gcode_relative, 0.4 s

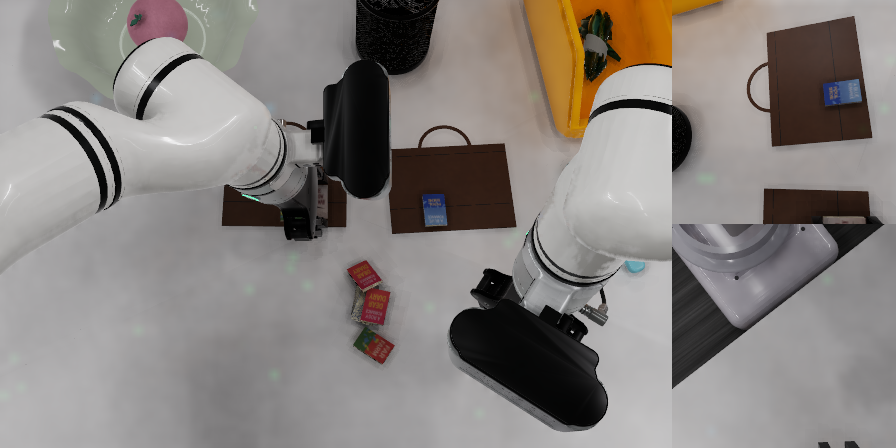R 281 -155 76, 0 0 -100, 59 81 0, 15. L 428 8 23, 22 -22 -95, -97 4 -23, 31. Camera 99 0 785, 37 -1 -93, -3 -100 0

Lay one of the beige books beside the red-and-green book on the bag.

T1 G91 G1 X0.0 Y0.0 Z0.0 A0.0 B0.0 C0.0 S13.8
T2 G91 G1 X0.3 Y0.0 Z-0.3 A0.0 B0.0 C0.0 S23.7
